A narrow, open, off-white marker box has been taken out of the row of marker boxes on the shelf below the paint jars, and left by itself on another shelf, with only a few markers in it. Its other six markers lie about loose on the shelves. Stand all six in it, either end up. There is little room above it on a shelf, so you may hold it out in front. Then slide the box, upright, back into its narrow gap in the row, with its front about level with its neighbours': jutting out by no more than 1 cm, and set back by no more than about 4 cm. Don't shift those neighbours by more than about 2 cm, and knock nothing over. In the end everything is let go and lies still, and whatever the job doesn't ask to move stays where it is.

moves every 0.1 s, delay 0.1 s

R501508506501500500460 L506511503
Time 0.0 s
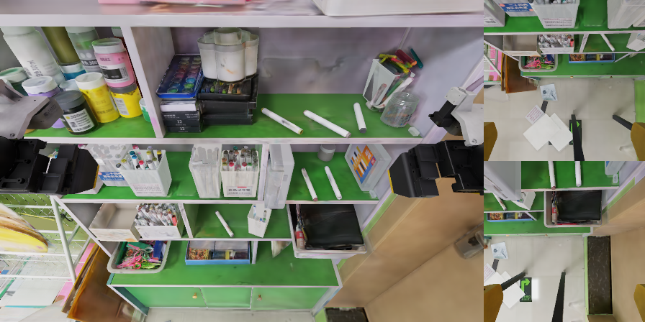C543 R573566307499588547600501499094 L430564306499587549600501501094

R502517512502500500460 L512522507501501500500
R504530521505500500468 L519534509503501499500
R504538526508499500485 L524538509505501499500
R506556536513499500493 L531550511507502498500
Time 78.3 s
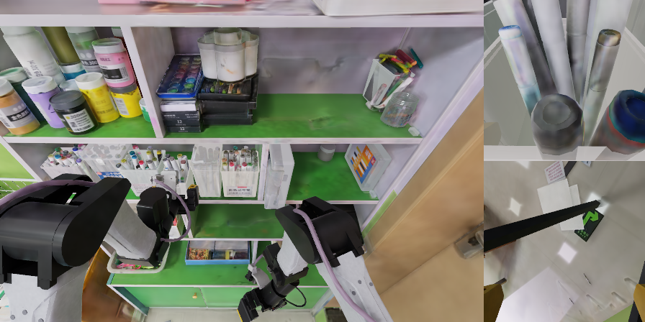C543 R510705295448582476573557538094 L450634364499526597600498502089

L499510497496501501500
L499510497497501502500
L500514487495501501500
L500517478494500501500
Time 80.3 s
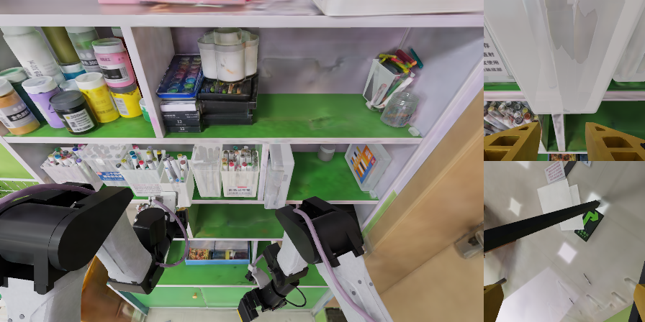C543 R510705295448582476573557538094 L450642350500537593600500500031

L496512526
L495514524
L495511526
L495510527
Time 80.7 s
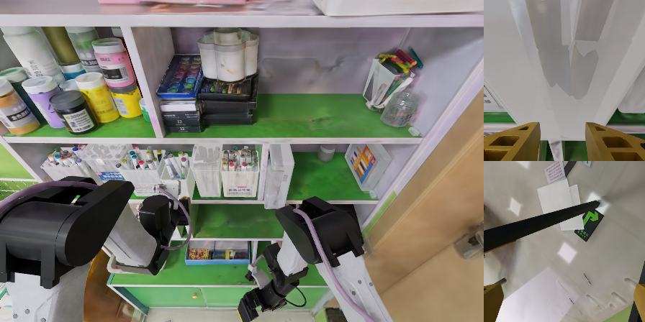C543 R510705295448582476573557538094 L451642359499536593600500501031

L495510527
L495511526
L496511517
L497512510
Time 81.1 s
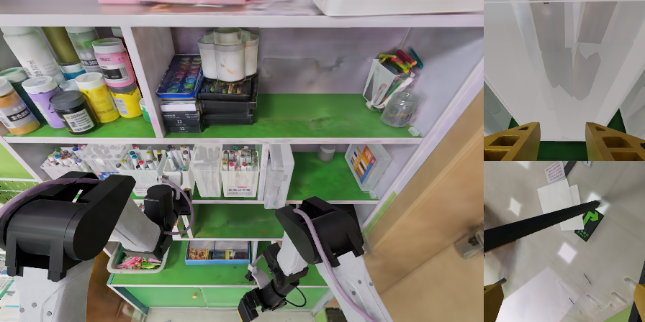C543 R510705295448582476573557538094 L450641367499536593600499502031

L498509492497502500500
L499505478496502500500
L500495459494502500513
L502477452494501500513
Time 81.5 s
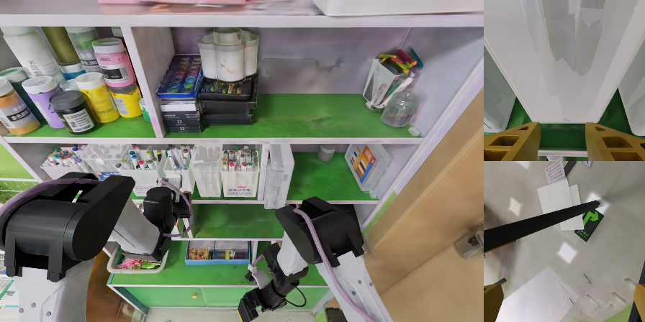C543 R510705295448582476573557538094 L450644362498540592600500502033

L502457449495501500540
L503449446494501500535
L502456454495501499533
L500463465498500499518
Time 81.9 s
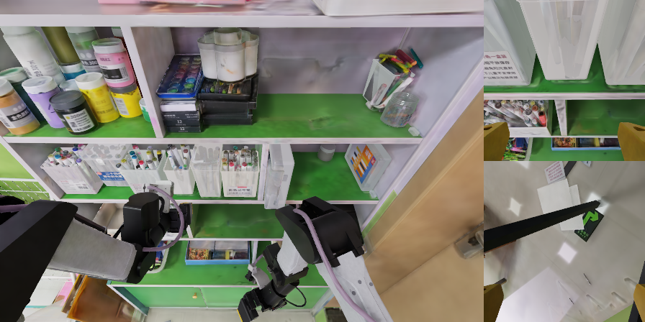C543 R510705295448582476573557538094 L450630343500548588600500500081

L500484481498500500508
L500499491
L500507497
L500509497497500500500
